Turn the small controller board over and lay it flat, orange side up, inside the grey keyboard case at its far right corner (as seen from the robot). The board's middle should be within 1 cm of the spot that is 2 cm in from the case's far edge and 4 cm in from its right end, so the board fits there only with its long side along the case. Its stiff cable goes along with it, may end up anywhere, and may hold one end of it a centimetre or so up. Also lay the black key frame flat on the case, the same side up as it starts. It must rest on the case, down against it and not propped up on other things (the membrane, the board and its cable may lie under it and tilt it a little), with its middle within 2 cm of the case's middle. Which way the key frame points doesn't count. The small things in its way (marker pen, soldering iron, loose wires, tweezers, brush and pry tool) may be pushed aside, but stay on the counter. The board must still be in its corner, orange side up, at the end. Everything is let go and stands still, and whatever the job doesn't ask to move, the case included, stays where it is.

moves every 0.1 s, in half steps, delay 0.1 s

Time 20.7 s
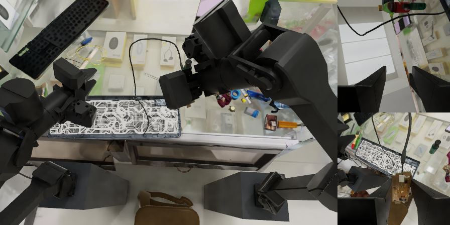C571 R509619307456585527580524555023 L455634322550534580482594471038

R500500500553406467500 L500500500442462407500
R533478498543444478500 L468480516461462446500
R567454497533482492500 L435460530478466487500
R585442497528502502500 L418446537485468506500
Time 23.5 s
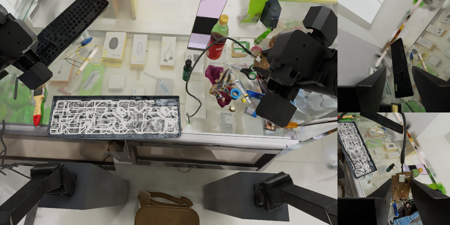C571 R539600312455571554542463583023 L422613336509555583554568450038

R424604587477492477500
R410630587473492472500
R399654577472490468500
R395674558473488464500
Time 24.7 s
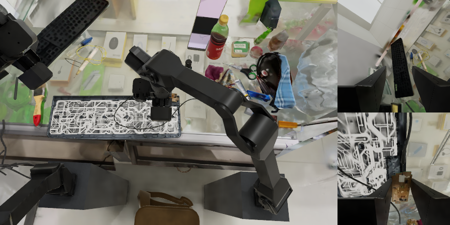C571 R496686328504599515503485599023 L422613336509555583554568450038

hold
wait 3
R500502502
R502508502
R504510503500498498500
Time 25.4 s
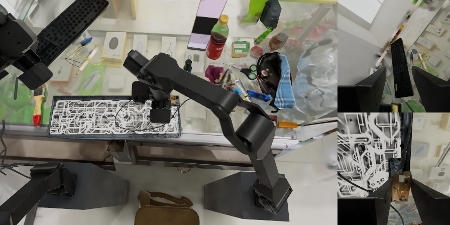C571 R496688328504599515502485599023 L422613336509555583554568450038

R504510503
R502508500
R502508500
R502510500
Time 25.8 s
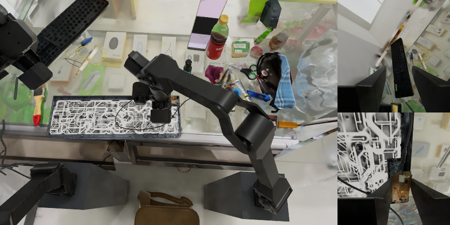C571 R496689328505599515502485599023 L422613336509555583554568450038

R502510500
R500510498
R500504500
hold
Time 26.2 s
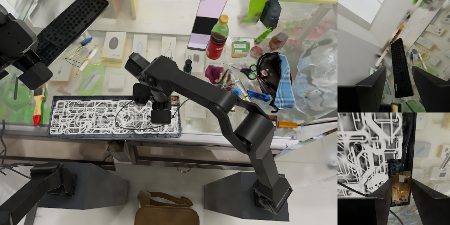C571 R496691328505599515502485599023 L422613336509555583554568450038

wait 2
R504500501
R506500501
R506502503500500500516
R503500506500500500516
R499474504500500500513
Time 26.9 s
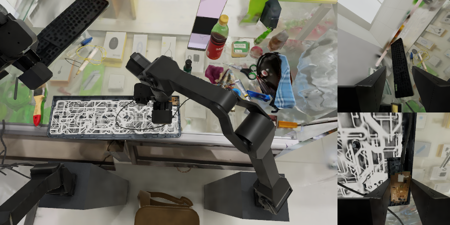C571 R497691328505599515501485599040 L422613336509555583554568450038

R499448504
R494430499509506511540
R490426497517510523540
R487424494520512529532
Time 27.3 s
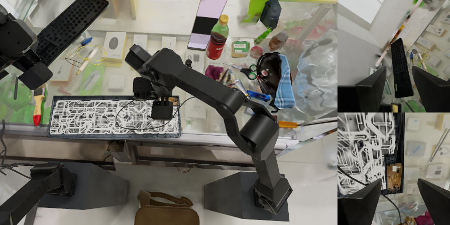C571 R496679329499598520505480598076 L422613336509555583554568450038

R489424494520514529511
R487424494520514529500
R487424494520514529500
R493454495512508518500
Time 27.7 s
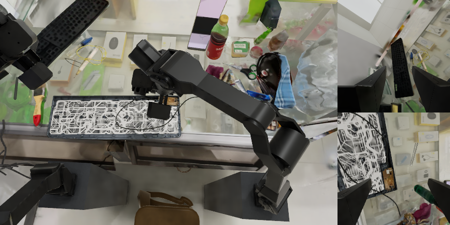C571 R494666328484593533518470594085 L422613336509555583554568450038

R498484498503502506500
hold
hold
hold
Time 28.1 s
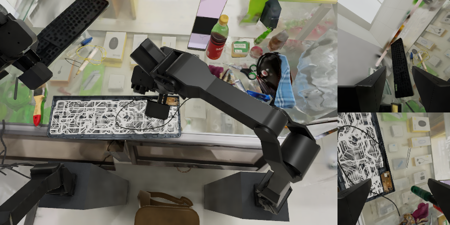C571 R493662328480591537522468592085 L422613336509555583554568450038

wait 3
L499500504
L498500518500496498500
L493498537499492494500
L488496557499490490500
L482496572498486486500
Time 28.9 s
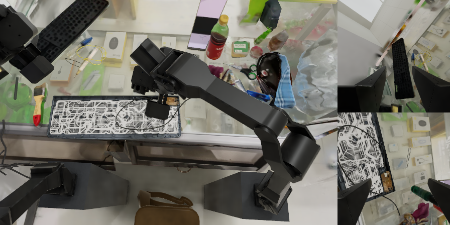C571 R493662328480591537522468592085 L421613341508555583557566451038

L480500588498484484500
L476506604499480480500
L472516617499478478500
L467528625499476478500
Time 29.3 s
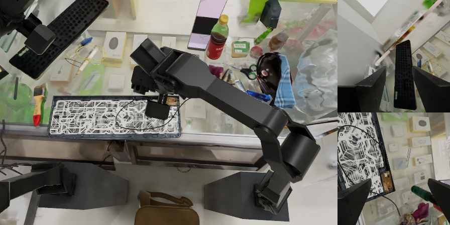C571 R493662328480591537522468592085 L416615363504555583572556459038

L462540632499474476500
L459554636500472474500
L453566637500472474500
L453580635500472474500
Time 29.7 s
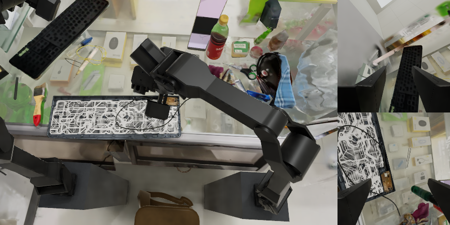C571 R493662328480591537522468592085 L409625387499556583585544472038

L450594628500472474500
L450604618502472474500
L451614608502472474500
L452618598503472474500
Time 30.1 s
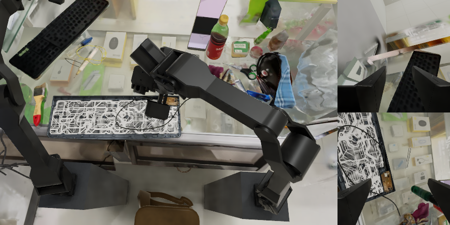C571 R493662328480591537522468592085 L398648414492557582596525492038

L454620585503474476500
L456618571503476478500
L460612555503478480500
L464604544502482482500
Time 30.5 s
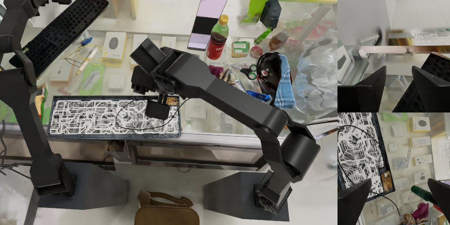C571 R493662328480591537522468592085 L391670427487558581599512507038

L471590532504484484500
L475570523504486488500
L482552516501490492500
L491530509501496496500
